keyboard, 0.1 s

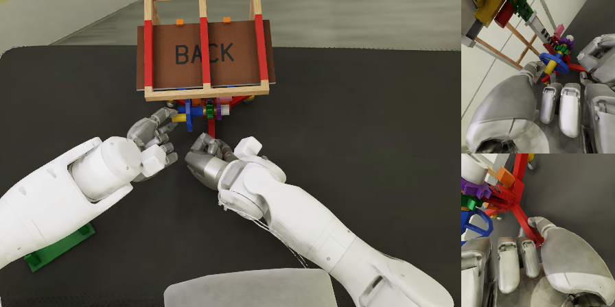R -41 975 355, 2 51 86, 100 -1 -1, 12, tips -45 -81 193, -43 -99 194, -28 -73 100, -8 -77 94, 10 -85 84. L -113 868 368, 72 15 68, -4 98 -18, 25, tips -49 75 194, -47 108 191, -28 77 99, -7 79 94, 11 85 83. Camera 1015, 0 95 32, 100 0 0

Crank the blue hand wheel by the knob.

R> x12 L> a5 r1 s5 z3
